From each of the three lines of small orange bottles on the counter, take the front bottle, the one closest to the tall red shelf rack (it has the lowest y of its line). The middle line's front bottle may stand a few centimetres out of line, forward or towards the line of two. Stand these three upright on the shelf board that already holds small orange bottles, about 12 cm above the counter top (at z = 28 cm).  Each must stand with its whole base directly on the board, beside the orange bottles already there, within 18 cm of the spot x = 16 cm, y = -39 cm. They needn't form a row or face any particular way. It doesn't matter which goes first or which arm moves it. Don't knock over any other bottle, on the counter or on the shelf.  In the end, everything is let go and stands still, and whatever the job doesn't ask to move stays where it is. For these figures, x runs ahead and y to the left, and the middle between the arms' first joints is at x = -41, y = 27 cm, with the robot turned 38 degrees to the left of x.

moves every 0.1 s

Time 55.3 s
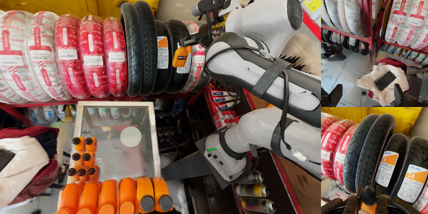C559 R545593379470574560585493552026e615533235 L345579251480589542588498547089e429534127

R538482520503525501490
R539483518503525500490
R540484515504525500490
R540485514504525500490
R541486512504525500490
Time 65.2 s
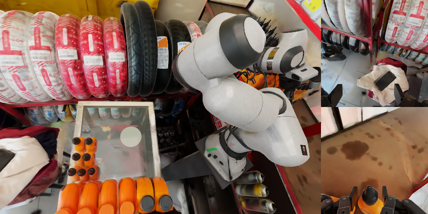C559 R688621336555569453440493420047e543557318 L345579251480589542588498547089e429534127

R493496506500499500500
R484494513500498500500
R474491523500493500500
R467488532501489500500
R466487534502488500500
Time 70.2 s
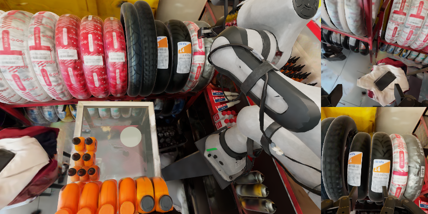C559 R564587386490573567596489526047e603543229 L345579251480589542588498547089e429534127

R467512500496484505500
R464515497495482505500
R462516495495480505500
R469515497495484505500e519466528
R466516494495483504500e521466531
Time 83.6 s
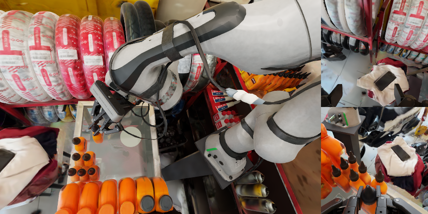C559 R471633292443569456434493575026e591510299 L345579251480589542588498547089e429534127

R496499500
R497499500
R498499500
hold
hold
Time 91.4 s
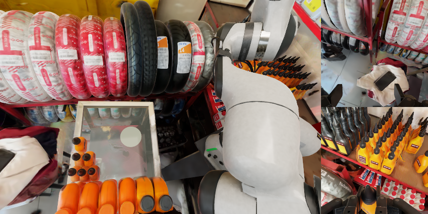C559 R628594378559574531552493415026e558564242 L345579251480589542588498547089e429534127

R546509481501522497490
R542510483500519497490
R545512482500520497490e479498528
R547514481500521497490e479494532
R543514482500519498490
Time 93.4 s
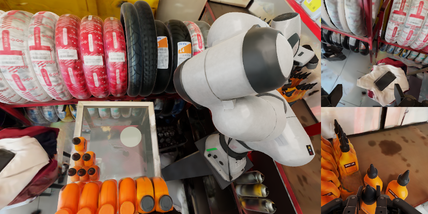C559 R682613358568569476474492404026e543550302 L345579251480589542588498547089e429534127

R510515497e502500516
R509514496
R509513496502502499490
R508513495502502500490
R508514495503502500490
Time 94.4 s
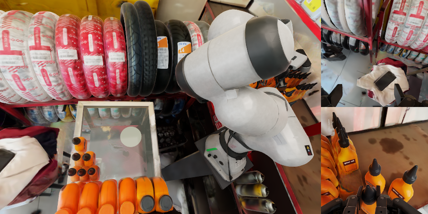C559 R684619359568568475473491404026e544549306 L345579251480589542588498547089e429534127

R506505493
R506505493
R506504493
R505502495
R503500497
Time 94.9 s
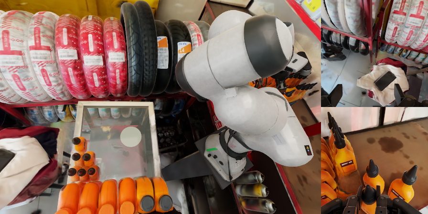C559 R685621357568569475472494404026e544549307 L345579251480589542588498547089e429534127

hold
hold
hold
hold
R500499500499499500521
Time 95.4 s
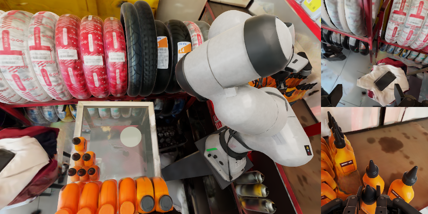C559 R685621357568569475472493404026e544549307 L345579251480589542588498547089e429534127

R500499500499499500521
R500499500500500500521
R499499500500500500511
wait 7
R493496502
R486494503
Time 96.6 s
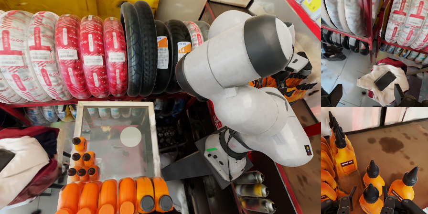C559 R685621357568569476473493404047e544550306 L345579251480589542588498547089e429534127

R473489507
R462483510
R463481510
R462477510500501497500
R463474509500502496500
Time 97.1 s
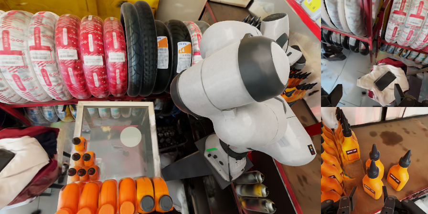C559 R672617361566571477475492403047e541553295 L345579251480589542588498547089e429534127

R462472509500503496500
R459464509500503496526
R458458509499503496526
R465453507499503496540
R472452505499503495528
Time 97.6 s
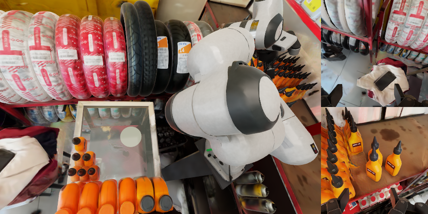C559 R656607366566572478476493403081e540559285 L345579251480589542588498547089e429534127

R486464500499503495516
R496476497499503495500
R503486494498504496500
R505490493498504496500
R505491493498504496500
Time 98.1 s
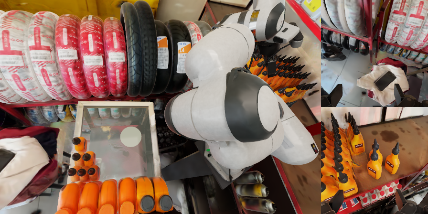C559 R652602368566572478476493403090e539560283 L345579251480589542588498547089e429534127

R505490493498504496500
R504492495499503496500
R503494498499502498500
R502496499
R501498500
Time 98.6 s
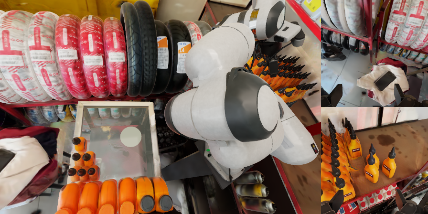C559 R653600366568569475473492404090e539560284 L345579251480589542588498547089e429534127

hold
hold
hold
hold
hold
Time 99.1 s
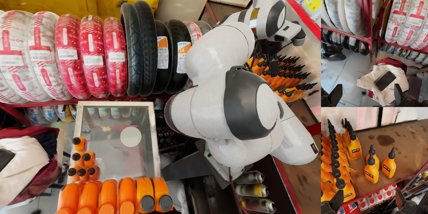C559 R653599366568569475472492404090e539560284 L345579251480589542588498547089e429534127

hold
hold
hold
hold
hold
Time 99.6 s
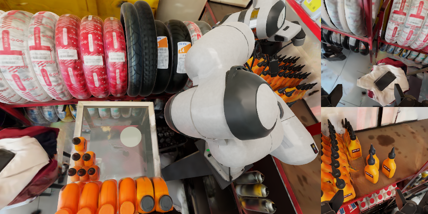C559 R653599366568569475472492404090e539560284 L345579251480589542588498547089e429534127

hold
hold
hold
hold
hold
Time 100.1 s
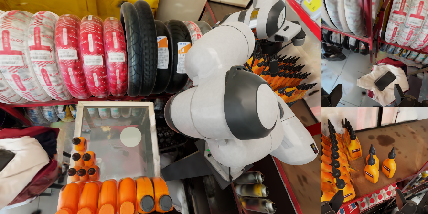C559 R653599366568569475472492404090e539560284 L345579251480589542588498547089e429534127

done
